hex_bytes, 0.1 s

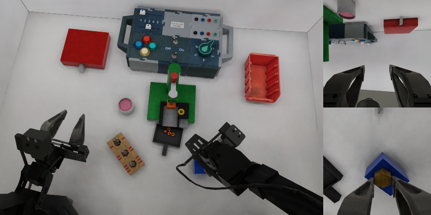R 135 721 49, -2 100 2, 69 2 -73, 24. L -225 590 154, 23 31 92, -97 0 24, 45. Camera 774, 1 96 29, 100 -1 0

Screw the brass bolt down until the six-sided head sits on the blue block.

8057FF8027FC7FFA8BFFF800800800800800800556
